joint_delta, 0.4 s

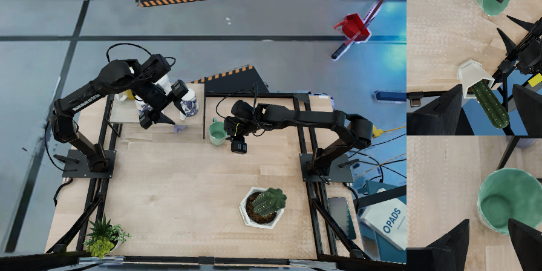R joints -18 90 64 -31 -6 -15, 108 -81 140, 8 53 -84, 100 -4 7, 34. L joints 26 91 108 -76 27 -98, 83 105 329, -21 -60 -77, 50 -74 44, 44. Camera -288 16 1037, 40 0 -92, 2 -100 0

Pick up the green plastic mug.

R500502500502500500501 L483501483525498472501
